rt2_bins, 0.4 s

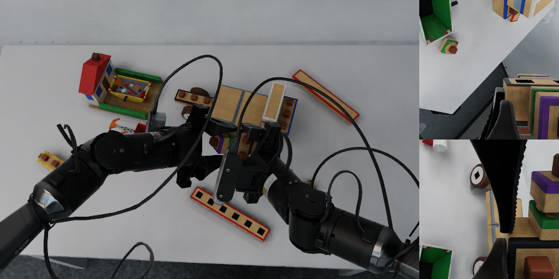R 274 -27 228, 75 38 -54, 64 -24 72, 63. L 269 7 243, 33 -75 -57, 66 -24 71, 56. Camera 1 -6 849, 41 6 -91, 1 -100 -6

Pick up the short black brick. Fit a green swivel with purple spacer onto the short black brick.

0 128 129 128 128 128 128 199 127 129 129 128 128 127 108
